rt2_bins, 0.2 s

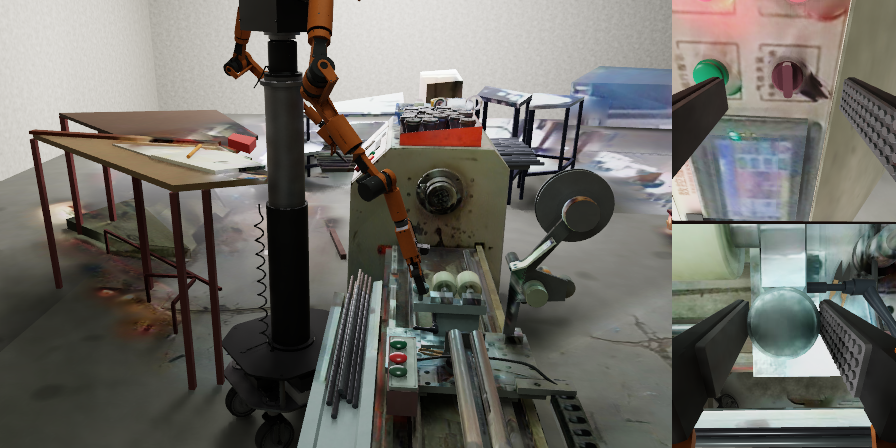R 14 -747 254, 25 -21 -95, -64 -77 0, 45. L 487 281 357, 55 -44 -71, -58 41 -71, 71. Base. Camera -1006 -1878 988, 51 79 -34, 84 -54 0

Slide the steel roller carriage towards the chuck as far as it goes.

0 128 128 128 128 128 128 92 126 129 131 128 128 128 0 128 128 128
